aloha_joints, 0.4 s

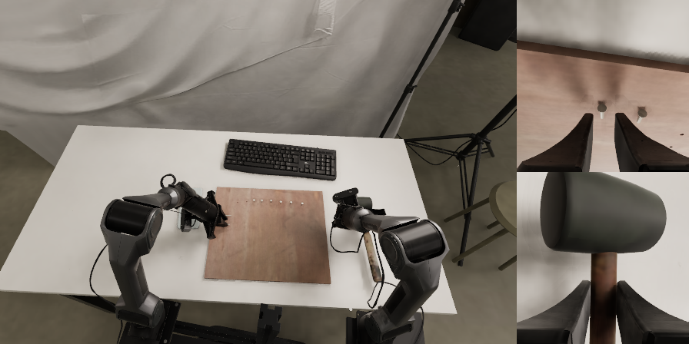R joints 27 105 -41 -66 40 65, 326 -322 56, 37 -49 -79, 6 -84 54, 19. L joints -4 110 -50 -52 40 -66, 302 144 34, 5 -48 -88, 99 14 -2, 16. Camera -104 15 946, 56 2 -83, 5 -100 1
[-0.068, 1.915, -0.880, -0.910, 0.701, -1.145, 0.16, 0.470, 1.825, -0.719, -1.147, 0.705, 1.137, 0.19]

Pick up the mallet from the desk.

[-0.090, 1.943, -0.873, -0.950, 0.664, -1.127, 0.16, 0.475, 1.790, -0.744, -1.132, 0.747, 1.108, 0.00]
